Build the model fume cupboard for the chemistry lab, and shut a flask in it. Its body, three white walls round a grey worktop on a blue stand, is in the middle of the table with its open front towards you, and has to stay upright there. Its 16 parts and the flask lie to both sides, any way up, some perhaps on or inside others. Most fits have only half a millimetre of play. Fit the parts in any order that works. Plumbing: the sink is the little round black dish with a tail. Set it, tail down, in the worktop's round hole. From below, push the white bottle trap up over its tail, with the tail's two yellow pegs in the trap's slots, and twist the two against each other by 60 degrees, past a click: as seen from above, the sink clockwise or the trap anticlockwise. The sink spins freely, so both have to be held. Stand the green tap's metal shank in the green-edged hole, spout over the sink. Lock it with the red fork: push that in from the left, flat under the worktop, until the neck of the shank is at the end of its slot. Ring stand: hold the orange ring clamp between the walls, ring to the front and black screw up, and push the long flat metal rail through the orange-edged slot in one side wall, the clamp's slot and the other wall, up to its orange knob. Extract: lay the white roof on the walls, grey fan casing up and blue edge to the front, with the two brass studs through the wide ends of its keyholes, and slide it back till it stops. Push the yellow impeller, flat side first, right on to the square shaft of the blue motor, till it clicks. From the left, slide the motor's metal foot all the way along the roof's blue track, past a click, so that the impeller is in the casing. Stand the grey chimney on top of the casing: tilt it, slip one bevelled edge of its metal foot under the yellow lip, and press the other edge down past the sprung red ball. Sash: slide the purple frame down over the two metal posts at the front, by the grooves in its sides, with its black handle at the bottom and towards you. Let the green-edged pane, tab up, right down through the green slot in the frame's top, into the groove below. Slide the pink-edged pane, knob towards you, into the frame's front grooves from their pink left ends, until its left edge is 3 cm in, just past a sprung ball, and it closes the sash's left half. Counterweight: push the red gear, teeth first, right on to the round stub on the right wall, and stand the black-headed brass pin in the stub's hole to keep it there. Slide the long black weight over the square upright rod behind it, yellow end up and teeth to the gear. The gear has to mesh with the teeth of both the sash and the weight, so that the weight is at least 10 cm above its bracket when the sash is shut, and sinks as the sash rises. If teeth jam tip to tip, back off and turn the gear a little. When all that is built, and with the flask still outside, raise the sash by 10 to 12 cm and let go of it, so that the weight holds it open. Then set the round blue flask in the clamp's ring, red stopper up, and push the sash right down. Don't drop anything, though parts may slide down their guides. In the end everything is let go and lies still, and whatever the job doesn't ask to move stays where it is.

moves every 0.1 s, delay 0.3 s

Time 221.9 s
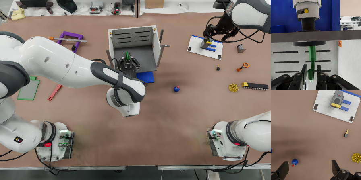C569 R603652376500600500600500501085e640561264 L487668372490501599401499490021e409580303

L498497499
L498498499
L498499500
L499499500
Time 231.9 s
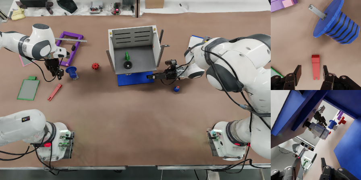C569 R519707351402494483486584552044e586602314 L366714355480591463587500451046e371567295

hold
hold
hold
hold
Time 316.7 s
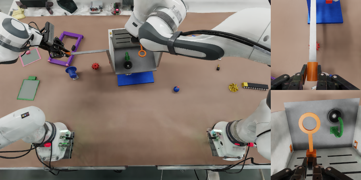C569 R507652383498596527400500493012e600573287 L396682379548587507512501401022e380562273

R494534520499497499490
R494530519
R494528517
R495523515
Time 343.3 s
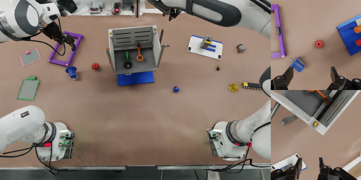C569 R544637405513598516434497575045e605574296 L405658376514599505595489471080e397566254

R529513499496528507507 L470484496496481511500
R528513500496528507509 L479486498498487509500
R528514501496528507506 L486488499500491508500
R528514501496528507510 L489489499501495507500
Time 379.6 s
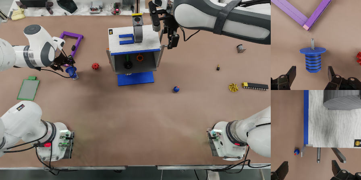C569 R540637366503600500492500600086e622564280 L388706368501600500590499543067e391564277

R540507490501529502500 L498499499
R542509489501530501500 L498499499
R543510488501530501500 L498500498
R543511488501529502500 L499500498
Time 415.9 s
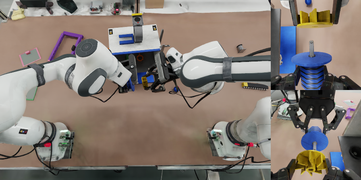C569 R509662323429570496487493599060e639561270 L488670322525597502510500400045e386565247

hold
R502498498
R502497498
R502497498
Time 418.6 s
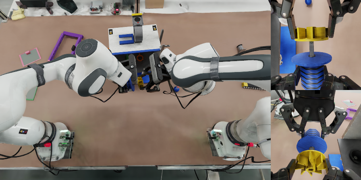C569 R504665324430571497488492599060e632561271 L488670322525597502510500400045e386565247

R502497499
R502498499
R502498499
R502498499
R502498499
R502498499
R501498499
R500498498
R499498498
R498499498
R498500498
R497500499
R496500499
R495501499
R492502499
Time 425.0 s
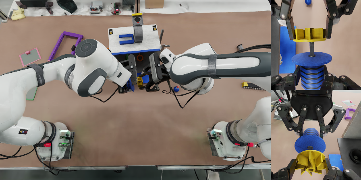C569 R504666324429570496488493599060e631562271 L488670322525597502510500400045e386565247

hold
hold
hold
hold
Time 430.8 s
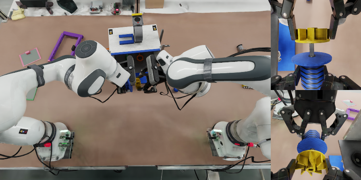C569 R501666323429571498488492599060e629562271 L485673321523597502511499401045e386565246

R496497500 L510490501
R496497500 L510490501
R496497500 L510490501
R496497500 L510490501
R498499501 L510490501
R499502502499500502490 L510490501
R500503502 L510490501
R502505503500499502490 L510490501
R504507503 L510490501
R504508503500498502490 L509491501
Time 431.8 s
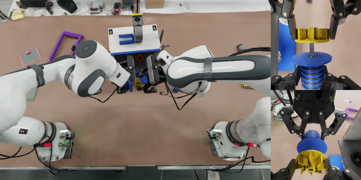C569 R501667323429570498490493599060e629562271 L485673321523597502511499401045e386565246

R503507502 L509492500
R504506501 L504497499
R507509502
R509510503 L496503499
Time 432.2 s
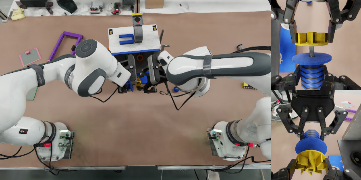C569 R501667323427568498490492599060e628562272 L488670322525597503510501400045e386565246

R510510503 L496504499
R510510503 L496504499
R510510503 L496504499
R509510504 L496504499
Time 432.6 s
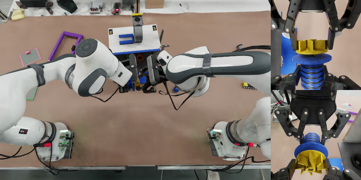C569 R500666323426568497489492599060e628562272 L489669322526597503509501400045e386565246

R509510504 L496504499
R509509504 L496504499
R509509504 L496503500
R510508504 L496503500
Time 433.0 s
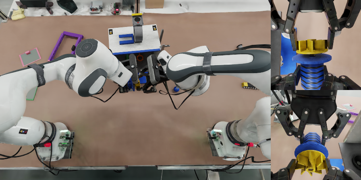C569 R500666323426567496488492599060e628562272 L489670322526597503509501400045e386565246

R510508504 L496502500
R510507504 L496502500
R510507504 L496502500
R510507504 L497501500
R511507504 L497501500
R511506504 L497501500
R511506504 L498501500
R511506504 L498501500
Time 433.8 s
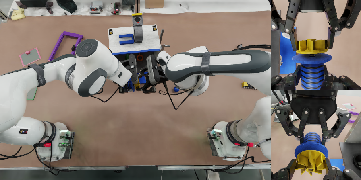C569 R500667323426568496488493599060e627562272 L488670322525597502510500400045e386565247

R511506504 L498501500
R511506504 L498501500
R512506504
R512506504
R514502503
R517498503500500499490
R520496503
R523493503
R526493503
R528492503501501498490
R529492502
R531492502501502498490
R531490503501502498490 L501499499
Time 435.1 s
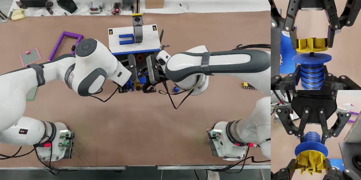C569 R500667323427568495487492599060e627562272 L488670322525597502510500401045e386565247

R528489503501502498490 L503497500
R521486500 L504496501
R514482496 L503496503
R510481494 L503496504
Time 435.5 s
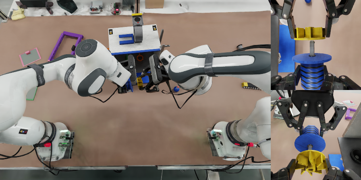C569 R506669325429571497488492599060e630562272 L487671321524597501510499400045e386565247

R508481493 L502496504
R508482493 L502497504
R508482493 L500498504
R508482494 L500499503
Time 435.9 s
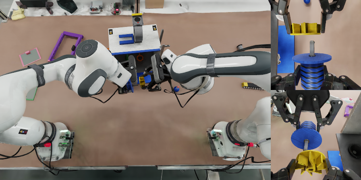C569 R507669326430571497488492599060e631562272 L488671321525597501509499400045e386565247

R505482495 L499500503
R503485496 L499500502
R500490498 L499501502
R499496500 L499501502
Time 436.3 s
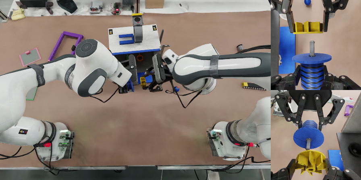C569 R509668325430571497488492599060e633561271 L488670321525597502509500400045e386565247

R498501502 L499501502
R498504503
R498504503
R497504502
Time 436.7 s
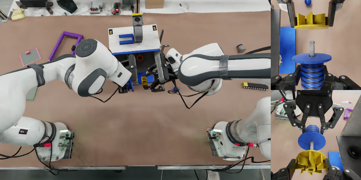C569 R510664323428569497488492599060e638561270 L488670322525597502510500400045e386565247

R497504502
R497504502
R497504502
R497504502
R497502502
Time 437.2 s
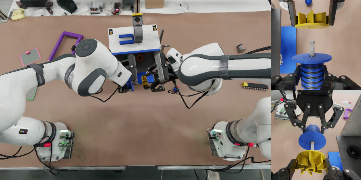C569 R510664324428570497488492599060e638561270 L488670322525597502510500400045e386565247

R497500502
R497498502
R497498501
R498498501
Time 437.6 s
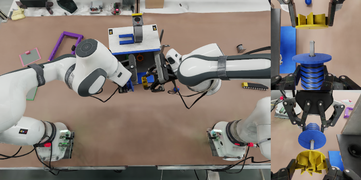C569 R510665324429570497488492599060e637561270 L488670322525597502510500400045e386565247

hold
hold
hold
hold
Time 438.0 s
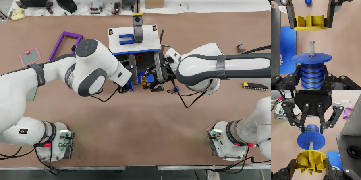C569 R509665324429570497488492599060e636561270 L488670322525597503510500400045e386565247

R500502499500500502490
R500505499499501504490
R500506499499501506490
R500508499500500507490
R499506499500500506490
R499503499500499504490
R498500498500499503490
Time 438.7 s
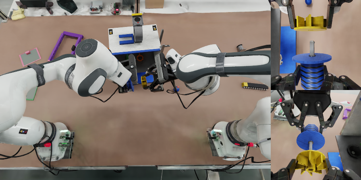C569 R509666324427568498490492599060e636561270 L488670322525597503510500400045e386565247

R497498497500499503490
R497497497500499503490
R497497498
R498498499
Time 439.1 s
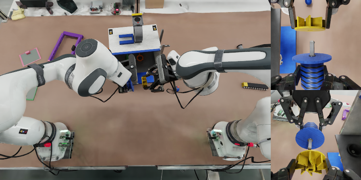C569 R510668325425567498490492599060e635561271 L488670322525597503510500400045e386565247

hold
hold
hold
hold
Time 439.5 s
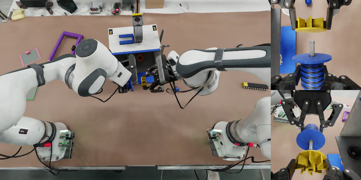C569 R509667324424565498490491599060e635561271 L488670322525597503510500400045e386565247

hold
R498500499
R495501499
R493502499
R491503499
R490505500
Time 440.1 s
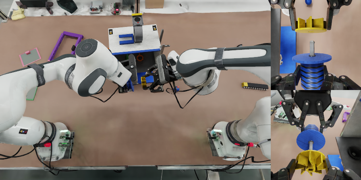C569 R508667324424565498490491599060e635561271 L488670322525597503510500400045e386565247

R490505500
R492505501
R495504501
R497503501
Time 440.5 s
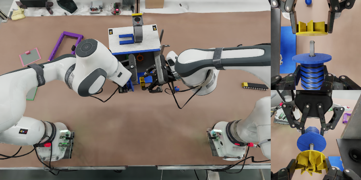C569 R506667324423564498490492599060e633561272 L488670322525597503510500400045e386565247

R499502500
R499502500
hold
hold
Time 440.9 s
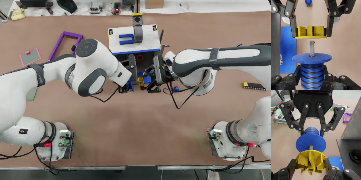C569 R505667324423564498490491599060e631562272 L488670322525597503510500400045e386565247

hold
hold
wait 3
R501499502
R501499502
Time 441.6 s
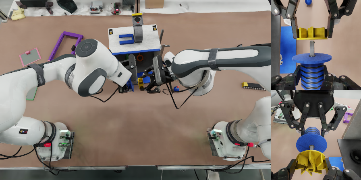C569 R505668323424565497489492599060e631562272 L488670322525597503510500400045e386565247

R501500502
hold
R502499501
R502499501500500501490
R502499501
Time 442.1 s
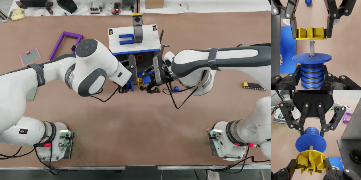C569 R505668324424565498490491599060e631562272 L488670322525597503510500400045e386565247

hold
hold
R501499498
R501499498
R501499498
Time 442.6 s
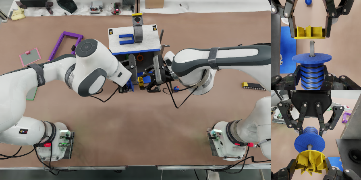C569 R505668324423564498490491599060e631562272 L488670322525597503510500400045e386565247

R501499498
R501499498
R501499498
R501499498
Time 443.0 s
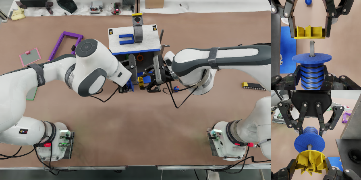C569 R505668324423564498490491599060e631562272 L488670322525597503510500400045e386565247

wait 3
R500500499
hold
R499500499
R498500499
R497501499
R496501499
R495501499
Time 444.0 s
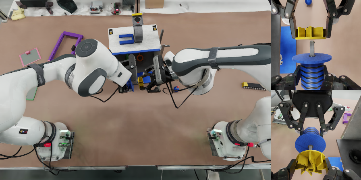C569 R505668324423564498490491599060e631562272 L488670322525597503510500400045e386565247

R494501499
R492501499
R490500498
R487499498
R485498498
R486499498
R488501500
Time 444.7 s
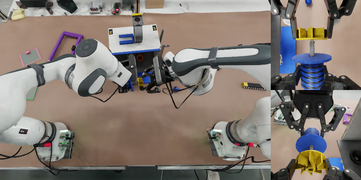C569 R504667323423563497489492599060e631562272 L488670322525597503510500400045e386565247

R489502499
R489502499
R489502499
R489502499
R489501499
R490500499
R491499499 L502498500
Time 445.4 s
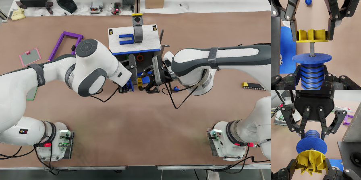C569 R503667323423563497489491599060e630562272 L488671322525597502510500400045e386565247

R493498499 L503497500
R494497499 L504496500
R497497500 L503497500
R501498500
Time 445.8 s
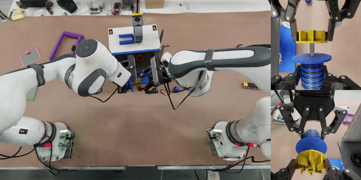C569 R502668323423564498490491599060e628562272 L487671322524597502510500400045e386565247

R503499500
R504500500
R504500500
R504500500
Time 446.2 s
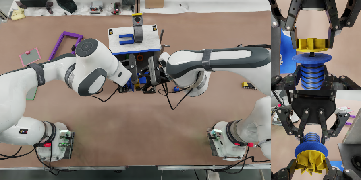C569 R500667323423564498490491599060e627562272 L488670322525597502510500400045e386565247

R504500500
R504500500
R504500500
R504500500
R500500499
R496501499
R493501499
R490501499
R488502499
R486502498
R483502498
R481502499
R481502499
R483501499
R485501499
R486501499
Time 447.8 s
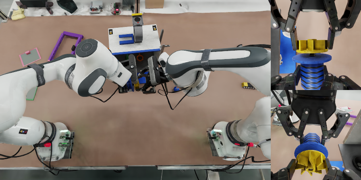C569 R499667323423564497489492599060e626562272 L488670322525597502510500400045e386565247

R487500499
R487500499
R488500499
R491500499
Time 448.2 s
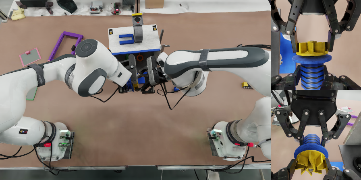C569 R498668323423564497489492599060e625562272 L488670322525597502510500400045e386565247

R493498499 L501498500
R494497499 L503497500
R496496499 L504496500
R496495499 L505495500
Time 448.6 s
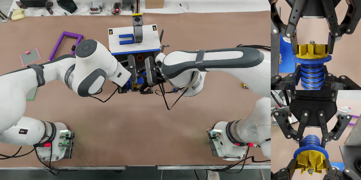C569 R496669323423564497490492599060e623563272 L487671322524597502510500401045e386565247

R496495499 L505495500
R496495499 L505495500
R496495499 L505495500
R496495499 L505495500
R496495499 L505495500
R496495499 L505495500
R496495499 L505495500
R498497499500500500490 L505495500
R500500499 L505495500
L505495500
R500500499500500500514 L505495500
R500500499500500500513 L505495500
R500500499500500500513 L505495500
R501500500500500500509 L504496500
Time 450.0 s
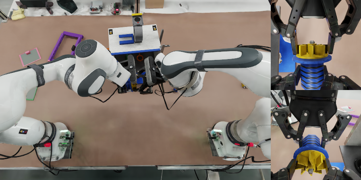C569 R496669323424564497490492599060e622563273 L487672322524597502510500401045e386565247

R504503503
R504503502
R504503502
R504503502
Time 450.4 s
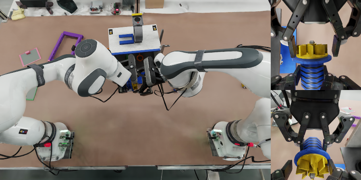C569 R495668322423564497490492599073e622563272 L488671322525597503510500401045e386565246

R504503502
R504503502
R504503502
R504503502
R503502502
R502501502
hold
L498501501
L498502501
L498502501
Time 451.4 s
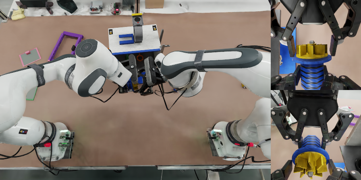C569 R496669322423564497490493599073e623563272 L488670321525597503510500400045e386565246

L498502501
L498502501
L498502501
L498502501
L498502501
L498502501
R509493501 L498502501
R517486501 L498502501
R528476501 L498501501
R538467499 L498501500
R541463495
R542462494 L499501499
R542471498496505500500
R541481501494509498500
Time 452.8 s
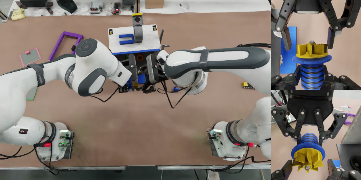C569 R500666325425566497489491599073e627562272 L488670322525597503510500400045e386565246

R545489507492514495500 L498494502
R547492512491518493500 L497487505
R538493509494516494500 L497486506
R539492511494517494500 L495475511501499501490
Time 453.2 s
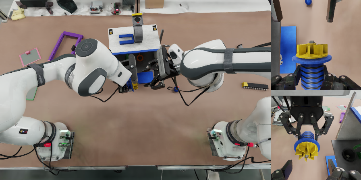C569 R510659327425566499494495600073e640561269 L488670322525597502510500400045e386565247

R541491512494518494500 L492466515
R536492510495516495500 L492468514
R538491510494516495500 L490462517502499502490
R541490511493517494500 L488459518503499503490
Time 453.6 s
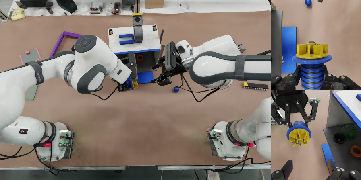C569 R520659332431572505510503599073e646561265 L488667323525597501509498400045e386565247

R536491508494515495500 L488464516502500503490
R539490511494517494505 L488460518502499503490
R541491512493519493505 L488458519502499503490
R535492509495516494500 L489465516502499502490
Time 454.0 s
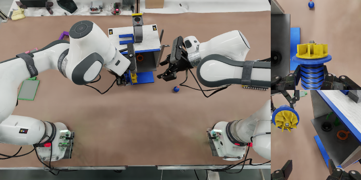C569 R530658338437577510526508596073e648562259 L486658327524597501510498400045e385565246

R537491511495517494500 L489463517502499502490
R540491513494518493500 L488462517502499502490
R534492509495516494500 L489469514502499502490
R536490512495517494500 L489465515502499502490
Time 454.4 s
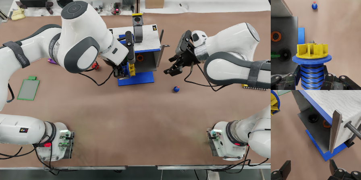C569 R541658344446583514544513589078e649563251 L484647332522597501510499400045e385565245

R537489515494519493500 L489463516502499503490
R530489512495516494500 L490469514502499502490
R533488515495517493500 L491466516502499502490
R535489517495519492500 L490465517
